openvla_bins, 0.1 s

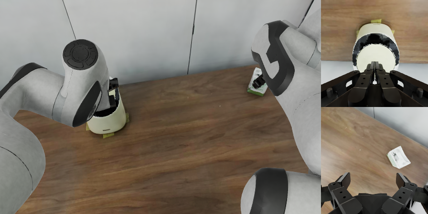R 315 -88 1029, -19 32 93, 77 -54 34, 85. L -181 -43 1005, -7 19 98, -98 19 -10, 1. Camera 1073, 0 -47 -88

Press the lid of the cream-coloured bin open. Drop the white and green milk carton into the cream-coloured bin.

135 122 138 131 117 107 255 128 128 127 128 128 128 1
